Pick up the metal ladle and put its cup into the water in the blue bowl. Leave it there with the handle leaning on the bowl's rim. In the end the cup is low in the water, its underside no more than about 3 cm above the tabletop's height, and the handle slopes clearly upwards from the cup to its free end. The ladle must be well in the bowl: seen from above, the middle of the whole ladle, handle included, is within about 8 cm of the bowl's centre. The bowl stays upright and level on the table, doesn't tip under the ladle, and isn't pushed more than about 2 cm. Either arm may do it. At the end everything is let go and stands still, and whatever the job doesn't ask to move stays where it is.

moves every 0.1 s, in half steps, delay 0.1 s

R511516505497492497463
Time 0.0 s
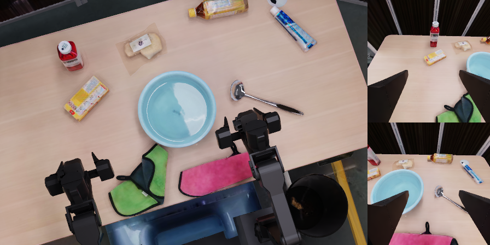C580 R544929331477563574595500531079 L425927299479562576596498528086

R523534513492486493463
R539558522487474488477
R548570527486468485500
R560582531482462482508
R563588534479460479500
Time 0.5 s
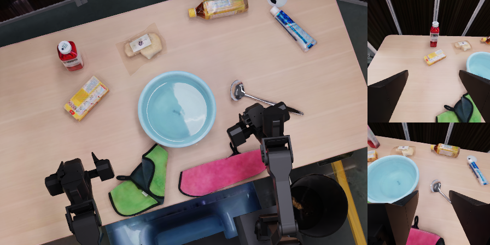C580 R554943337469573560586495550048 L425927299479562576596498528086

R567588535479460479500
R567586535481458481500
R569586534481458481500
R569588534481458481500
R565590535482458484500
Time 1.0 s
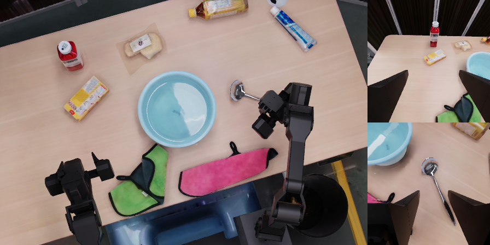C580 R571965345465587534561494579048 L425927299479562576596498528086

R563594534481458486500
R551584526485464489500
R536574519486470491500
R519556514492480493500
R508544507494486494500
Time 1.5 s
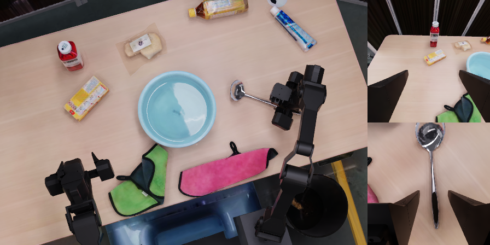C580 R582985351465593512536501593048 L425927299479562576596498528086

R501522502497494497500
R499506502
hold
hold
hold
R499516502500500500487
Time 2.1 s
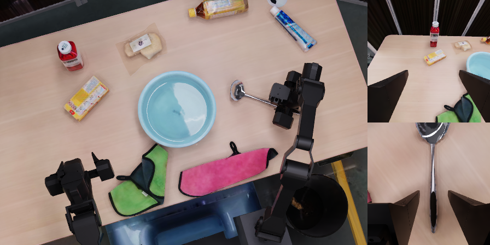C580 R582988352466594510533502594048 L425927299479562576596498528086

R499532502500500500487
R499544502499500502495
R498544501500498500506
R498534501
R498526501
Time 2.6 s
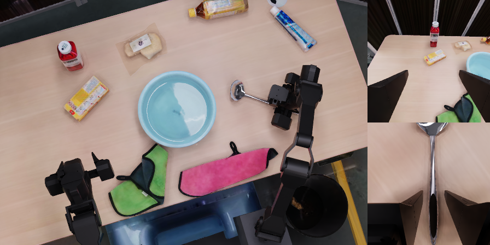C580 R582996352466594510533502595035 L425927299479562576596498528086

R498516499
R498512499
R500506500
hold
hold
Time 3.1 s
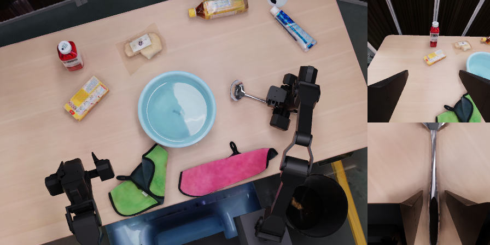C580 R581999352466594510532502595035 L425927299479562576596498528086

hold
R501502498500500500465
R500502500500500500465
R500500500500500500480
R502500501500500500487
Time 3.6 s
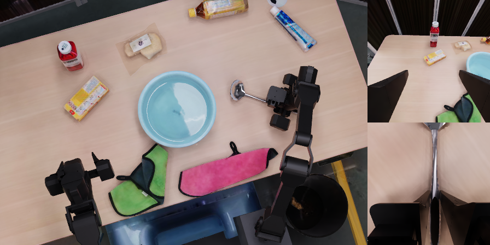C580 R581999352466594510532502595014 L425927299479562576596498528086

R500500500500500500487
R500500500500500500487
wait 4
R500486500
R500472500
R495440503
R489420501503500503490
R471402499505498504490
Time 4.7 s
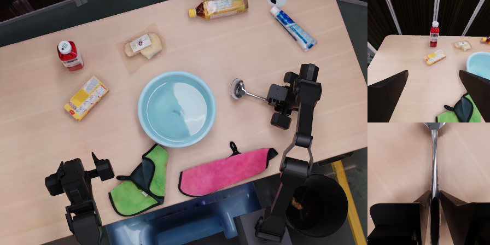C580 R580989352466594510532501595014 L425927299479562576596498528086

R454396500508498502490
R427406499509494499490
R408422495509492497490
R392448490507490492490
R387464486506488487490
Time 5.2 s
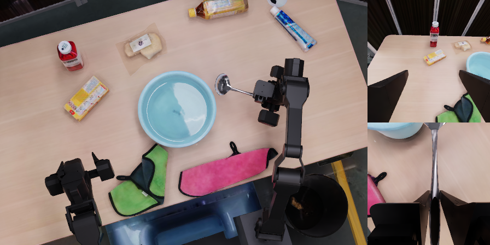C580 R562968352467593514526495596014 L425927299479562576596498528086

R384482483505486483490
R384492483504484480490
R384496481503484478490
R384496481503486478490
R402492485502488480490
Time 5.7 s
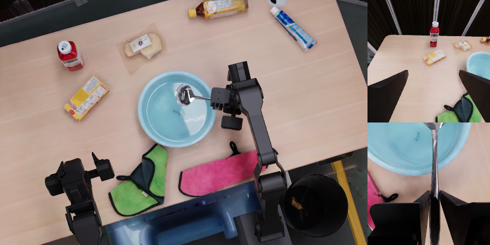C580 R533966347482598513511489599014 L425927299479562576596498528086

R418486487503490484490
R445484494501494490490
R460486494502494494490
R482490497
R494496500
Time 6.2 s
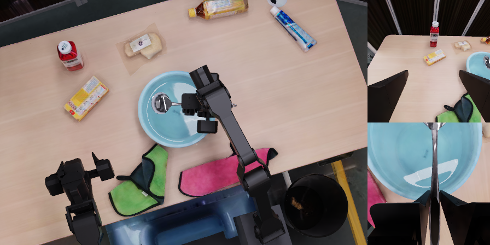C580 R519963345490599514503487599014 L425927299479562576596498528086

hold
hold
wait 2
R496512501499500489490
R492526500498502480490
R490548499497500470490
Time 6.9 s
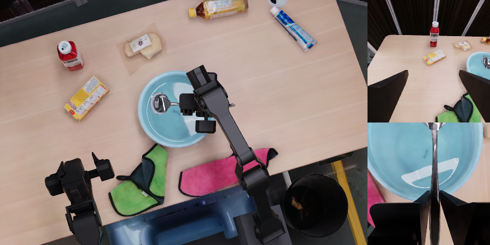C580 R518966345497599513503487599014 L425927299479562576596498528086

R490560499497500463490
R492558500497500468490
R494548500499500477490
R498536501500500487490
R500530500499502491490
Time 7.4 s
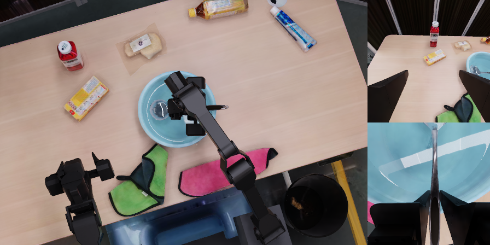C580 R516979345519598511499489599014 L425927299479562576596498528086

R500518500
R502512501
hold
hold
hold
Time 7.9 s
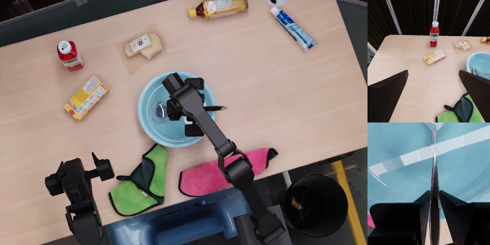C580 R516981345521597510500489599014 L425927299479562576596498528086

hold
R500500500501500498540
R500500500501500498540
R500500500500500500536
R498500499500500500515
R497488497503500503500
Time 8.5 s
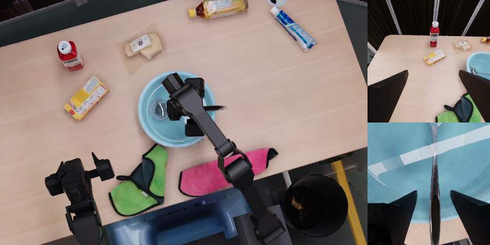C580 R517981345521597511500489599056 L425927299479562576596498528086

R495476496507500504500
R493452489512500508500
R493434483516500509500
R499424477516500509500
R504428474512500508500
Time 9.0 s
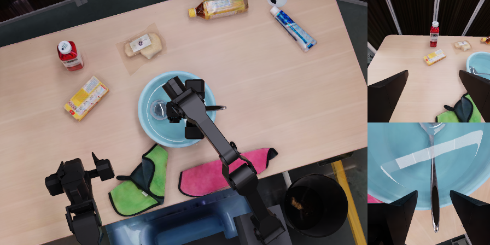C580 R515969342516597521501479598055 L425927299479562576596498528086

R507444477507500504500
R506458481
R504480489
R501492496
hold
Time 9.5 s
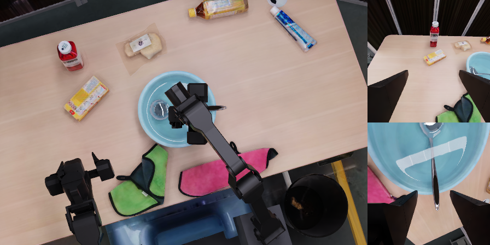C580 R517960338514596523501476597055 L425927299479562576596498528086

hold
hold
hold
hold
hold
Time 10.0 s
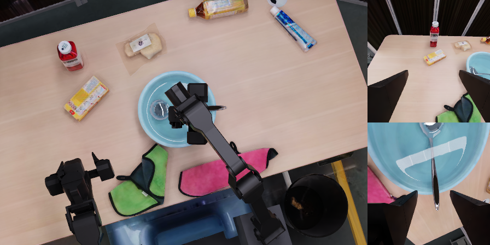C580 R517960338514596524501476597055 L425927299479562576596498528086

hold
hold
hold
hold
hold
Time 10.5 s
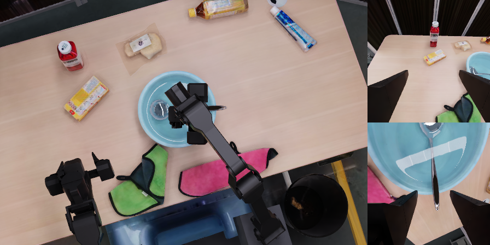C580 R517960338514596524501476597055 L425927299479562576596498528086

hold
hold
hold
hold
hold
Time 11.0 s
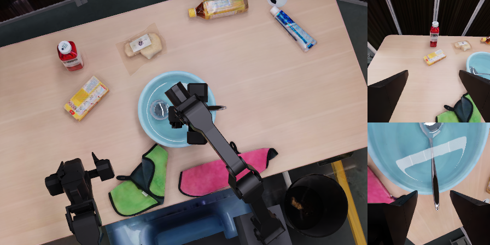C580 R517960338514596524501476597055 L425927299479562576596498528086

done
